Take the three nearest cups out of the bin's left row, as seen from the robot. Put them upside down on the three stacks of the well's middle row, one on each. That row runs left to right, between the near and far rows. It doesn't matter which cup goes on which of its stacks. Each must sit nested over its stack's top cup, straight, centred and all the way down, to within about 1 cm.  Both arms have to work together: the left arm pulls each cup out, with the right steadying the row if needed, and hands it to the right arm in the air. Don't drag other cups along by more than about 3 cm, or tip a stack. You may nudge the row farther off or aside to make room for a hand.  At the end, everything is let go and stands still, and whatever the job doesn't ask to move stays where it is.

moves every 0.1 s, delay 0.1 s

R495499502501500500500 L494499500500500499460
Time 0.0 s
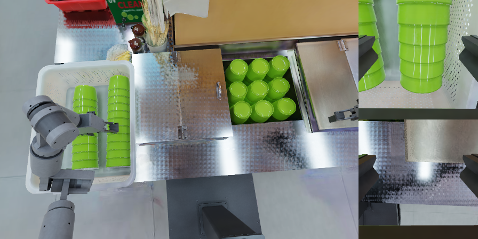C575 R660691299496600500599504510076e698656262 L427688286502600504600497509076e399657242

R489499503502501500500 L490499498500501498460
R476497508506501500500 L476497496500500495465e464487482
R466496512509500500500e487498512 L465496495499500493485e452482474
R455493516512500500500e481496516 L451495489499500491500
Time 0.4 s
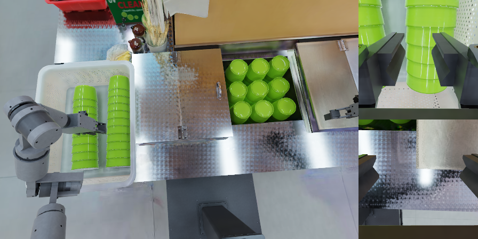C575 R650690303496600509600504509076e693657265 L417686285508600505599491509026e389654235

R449491519513500500500 L445495484499500489500
R445491520514500500500 L451499468499499488500
R445491520514501500500 L461503455500499488500e469498438
R445491520514501500500e463496516 L472508446499499489500e478503434
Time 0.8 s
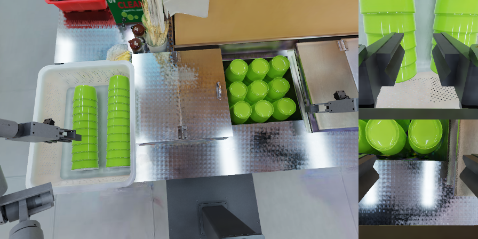C575 R629685311496596529600502509076e681656271 L396685274525597505596475509028e375651216

R446490520514501500500e464495514 L480510443499499490500
R453491517513500500500 L487510448499500491500
R459493514511500500500 L491509454499500492500
R473496510507501500500 L495506468499500494500
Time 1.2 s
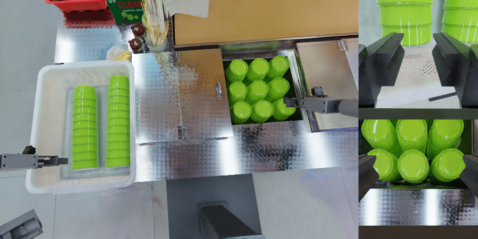C575 R609681319496588547600501508076e668655275 L389688254537593505592463510028e370653195

R483498506504501500500 L498504479499500496500e497497476
R493500502 L501502490e496496485
R498501500 L502502495
L502501499
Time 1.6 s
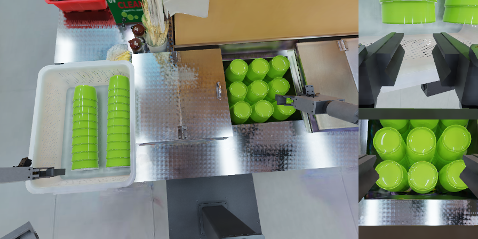C575 R605680321496586550600501508076e663655276 L388689248539592504591461510028e370653188

R500502499 L502501499
R500502499 L503501499
L503501499
L502500499
L502500498
L503501498
L503501499
L503501499
L502501498
L502500498
L503500499
L505506498
L508512497
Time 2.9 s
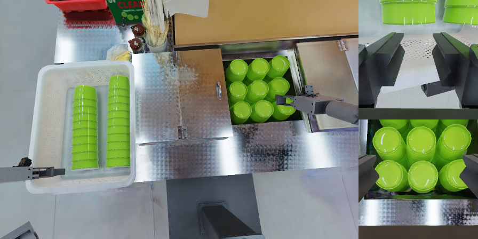C575 R604681321496586550600500507076e663655276 L388690249539592505591460510028e371654187

L514524495
L519533494499500499500
L521538494
L521538494
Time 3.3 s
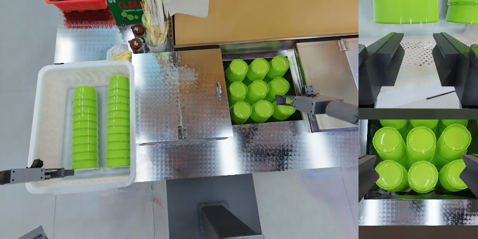C575 R604681321496586550600500507076e663655276 L393702247539592504591460511028e376660183

L518532496
L515526498
L511518504
L507512510
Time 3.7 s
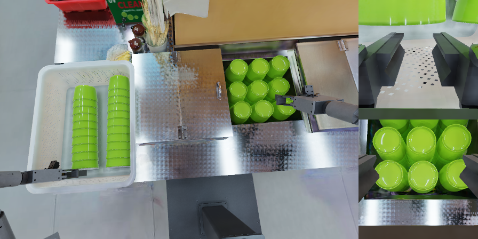C575 R604681321496586550600500507076e663655276 L398713247539592504591461511028e382665181

L504506515
L502502517
L501500516
L502500514
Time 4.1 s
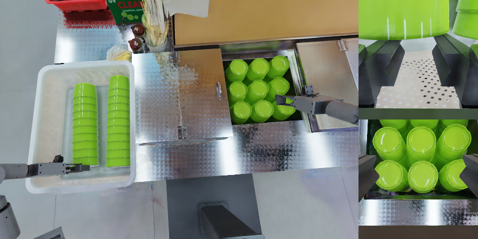C575 R604681321496586550600500507076e663655276 L399714253540592504591460511029e383666185

L501496502501499498500
L501492492
L502488492507494497500
L505485496513489495500
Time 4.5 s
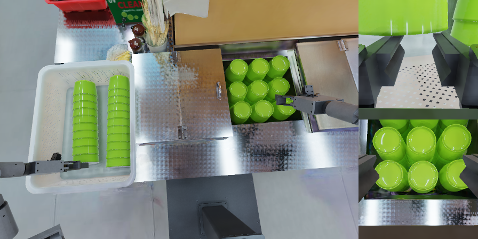C575 R604681321496586550600500507076e663655276 L398711254541591510590458512029e384666182

L506485496514487494500
L506485497513488494500
L506490497509491495500
L505494498506494496500
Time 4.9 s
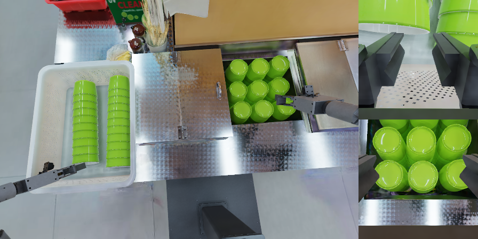C575 R604681321496586550600500507076e663655276 L399705254543584534584449519029e392670170

L504498498503498498500
L503500498e501498493
L503500499e499498495
L504501498
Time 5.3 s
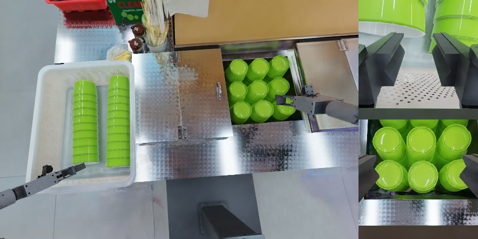C575 R604681321496586550600500507076e663655276 L399704254543582537583448519029e394671166

L503501498
L503500499
L503500499
L503501498
L503501498
L503500499
L503500499
L503500499
L503500499
L507506499
L510511498
L518520500
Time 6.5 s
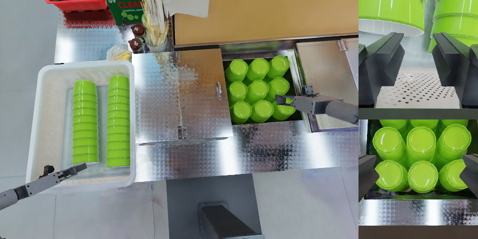C575 R604681321496586550600500507076e663655276 L401706253544582537583447519029e397672166

L525528502
L521525508
L513519515
L507513516
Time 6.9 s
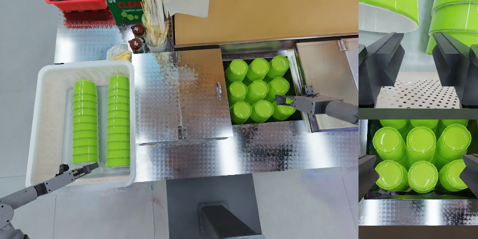C575 R604681321496586550600500507076e663655276 L408716257543582537583448519029e404676165

L506509513e501501505
L503504507e499499500
L502501501
hold
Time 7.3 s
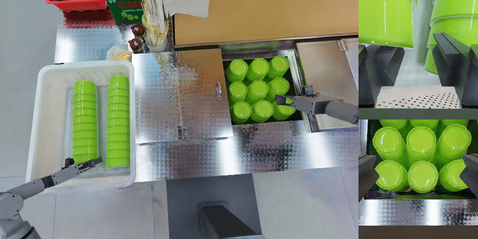C575 R604681321496586550600500507076e663655276 L410718261544582537583447518029e404676168

hold
hold
L501500500500499500472
L500500500500499500472
L500501499500500500483
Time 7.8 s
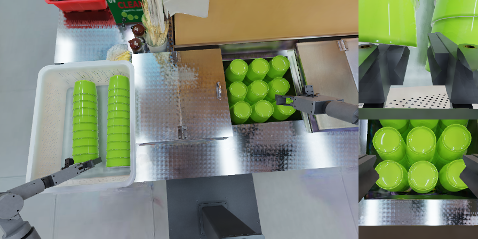C575 R604681321496586550600500507076e663655276 L410718260544582537583447519006e404676167

L501500499500500500495
L500500500500500500495
L500500500500500500495
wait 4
R500500500500500500460 L501502495
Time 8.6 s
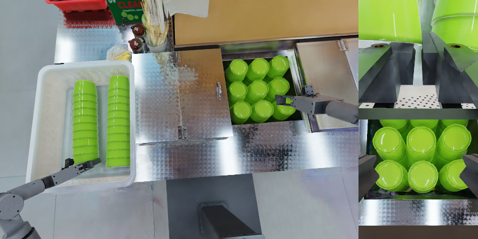C575 R604681321496586550600500507076e663655276 L410718260543582537583447519006e405676167

R500500500500500500460 L501504491499501500495
R500500500500500500460 L501500485496501499495
R500500500500500500475 L501495481494501499495
R500500500500500500494 L500493482491502499495
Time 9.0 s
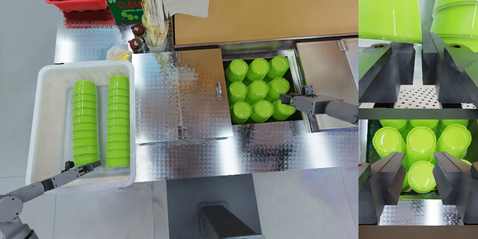C575 R604681321496586550600500507021e663655276 L411718255544583533582447521006e403675166

L499492485490503499495
L499492489491504500495
L499493490492503500495
Re496504496 L500494491493502499495e482491507
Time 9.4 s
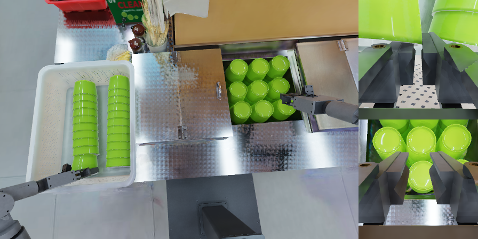C575 R604681321496586550600500507021e663655276 L410715249546587520583450525006e395672170

Re496504496 L500494492494502499495e483491506
L499491494496502500495
L500488495497501500495
L500480496
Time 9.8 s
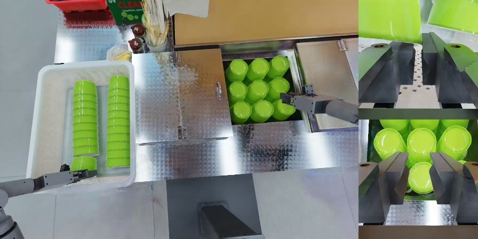C575 R604680321496586550600501507021e662656275 L410712246547587513583451527006e389669173

L500473497
R495498499501497500500 L499461499
R490497499501495501500 L499451500
R477494498503489502500 L499443503505505500495
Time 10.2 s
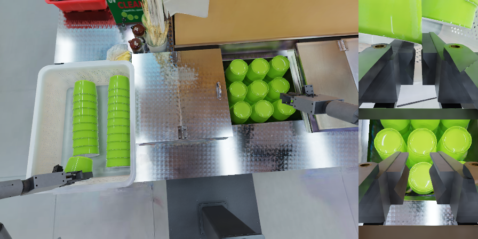C575 R603680321494586551599501510021e661656275 L410696245548587512583451528006e382664178

R466490497505484503500 L499438505508510500495
R457487495506480505500e496506495 L502444522512515499495
R451486494507477506500e497507494 L505451539516520498495
R449486494507476506500 L509470555516519498495
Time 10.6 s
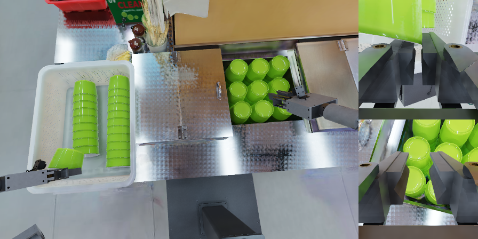C575 R585674319474580554592504539021e661657274 L411673254552584516585447501006e372655191

R449485494507476505500 L511486565515517498495
R449484494507476505500 L514493568514516498495
R449485494506476506500 L516494568514516498495
R449485494506476506500e496503497 L526496563515519498495
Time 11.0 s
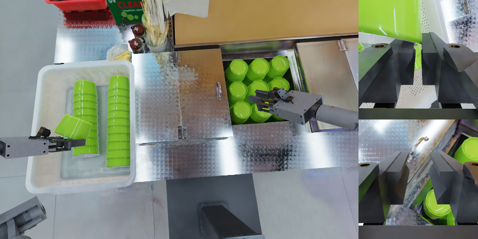C575 R563668316448572547571505570021e661658273 L417669281559579519579448468006e374653212

R450485494507477505500e492503497 L535498557517521497495
R449485494507477506500 L546500544518522497495
R449485493506476506500 L554501534519522497495
R449484493506477506500 L561503521519523497495
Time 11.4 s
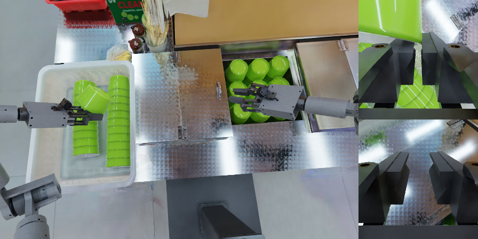C575 R542662314429563532541500591021e658657274 L434669300567572518561460431006e383655228

R449484493506477506500 L565505511518523497495
R455486494505479505500e474494503 L568506503517522497496
R461487495504482504500e470494502 L569507499517522497496
R473491495502488503500 L567507497517521497496
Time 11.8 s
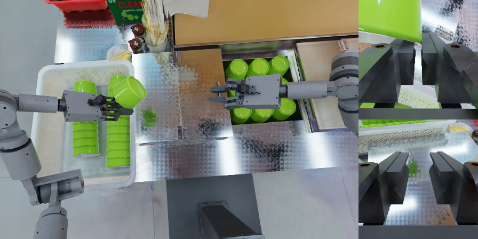C575 R523657312418556513511492599021e651654276 L462672303575565512532480407005e397661234

R483494497501493502500 L565506497516520497496
R492497498501497501500 L554505497514517498496
R498499500 L544504498511514498496
Re492505494 L528503499507509499496
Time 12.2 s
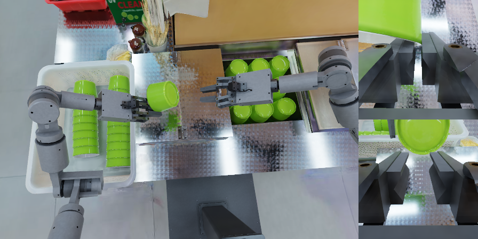C575 R519655311416554509505491599021e646653276 L485675302579561505506500400005e409666238

Re491506493 L518501499504505499496
L508500499502502500496
L503500500
hold
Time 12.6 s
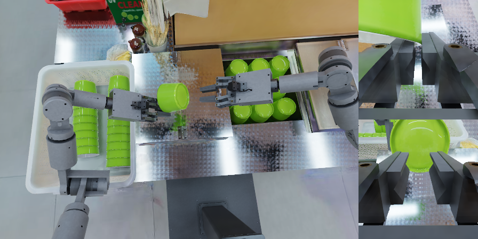C575 R518654311416553509505491599021e644654275 L489675301579561503502503400005e412666239

hold
hold
R496501497
R492504493500500501500
R483509486500500503500
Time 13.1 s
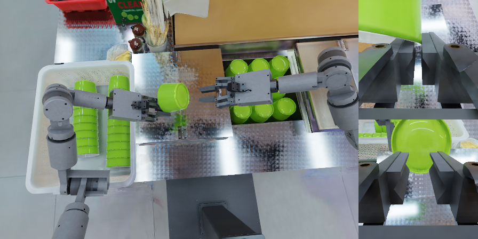C575 R517655310416553509505491599021e642655273 L490675302580561504502503400005e412666239

R476513480500500504500
R474514480500499503500e482516478
R475514483500499502500e481513479
R480511491
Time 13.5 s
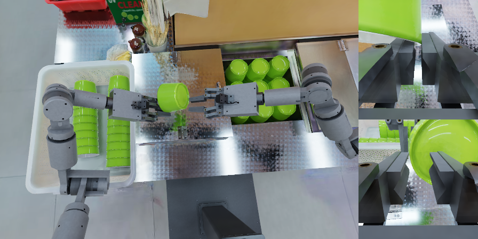C575 R507660302413549509505491599021e638660267 L490675302580561504502503400005e412666239

R484509498
R489506501
R493504501
R497502500
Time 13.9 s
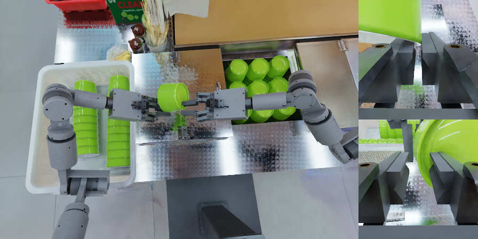C575 R502664302413549508505492600021e634661265 L489676302579561504502503400005e412666239

hold
hold
hold
R499499500500500500479
R500500500500500500479
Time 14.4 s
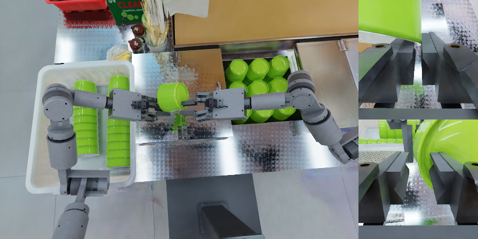C575 R502664303414549509505491599012e634661264 L489676302579561503502504400005e412666239

R500500500500500500489
hold
hold
hold
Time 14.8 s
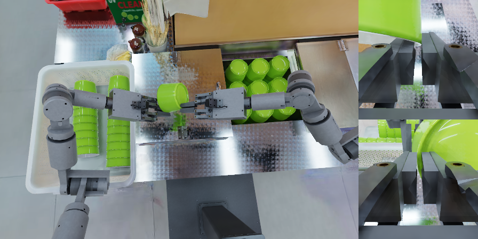C575 R502664302414550509504490599004e634661264 L489676302579561504502503400006e412666239

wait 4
L500499500500500500525
L500499500500500499525
L500499500500500499521
L499501500500500500505
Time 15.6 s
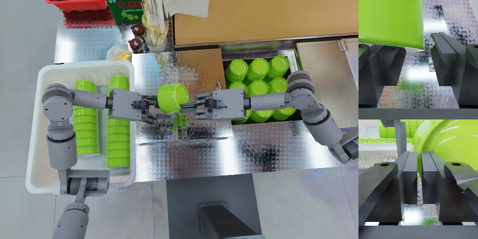C575 R502664302414550509505491600004e634661264 L490675302580560504502504400029e412666239

hold
hold
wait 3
R505497500 L494502500
R510494499 L489504501
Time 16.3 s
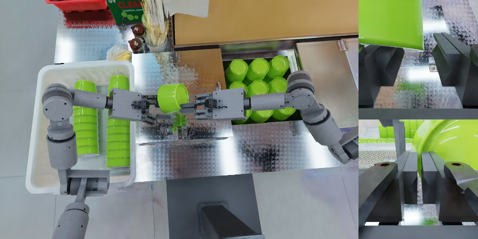C575 R502664301414550508504492600004e635661265 L489675302580560504501504400029e411666239

R522489499 L476507501499499500500
R533486501500500498497 L464509502
R546497513501497490497 L451505500492489499500
R554507524502494484497 L444498498486479497500
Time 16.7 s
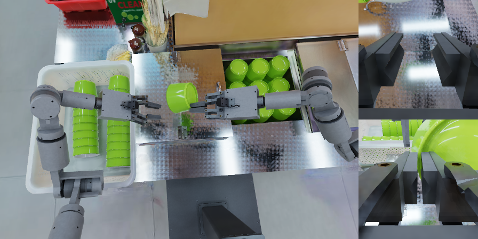C575 R515661302417555506501491600004e640658269 L475677303580559506509499400029e405666234

R557510532502494481497e510468532 L440496497485476496500
R558512533502494479497e504466528 L440495496485475495500
R558512533502494479497 L440495495485475495500
R558511533502493479497 L441496494484475496500
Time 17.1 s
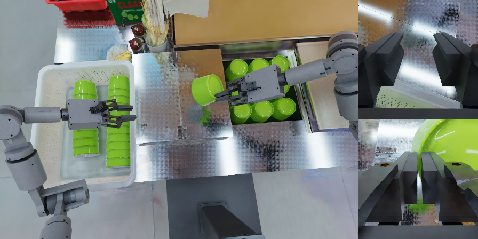C575 R540666316436577501489489599004e644645281 L450675301579557523543475413029e394667221

R558511532502493479497 L443497490484475496500
R558511532502494479497e486475511 L444499487484475496500
R558513533502494479497e461489495 L447502480484475496500
R556515529501494479497 L450503475484475496500
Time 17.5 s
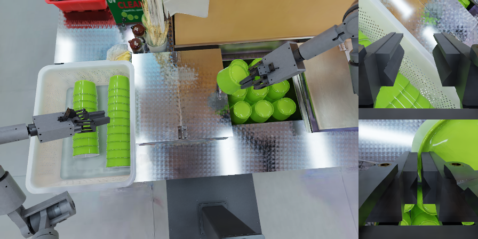C575 R565672330463593499474491596004e639634286 L427674296572559537568453444029e386666206

R546528524501495480497 L454508466484474496500
R540542521500495480497 L457511459484475496500
R521550515500496485497 L461515449484475496500
R505555509500497489497 L464517442484475496500
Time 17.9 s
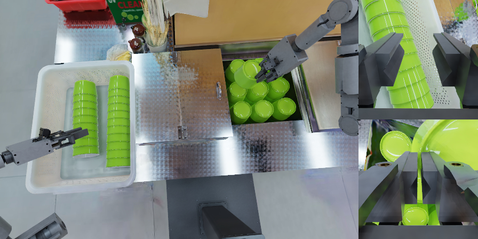C575 R581687340489599500466497594003e623632281 L408677279559564548578439485029e384666185

R501549506501498492497 L467525444485478496500
R500542505501498494497 L469530449487480497500
R499528503501499496497 L476534466492488498500
R499517502500499497497 L483537482497496499500
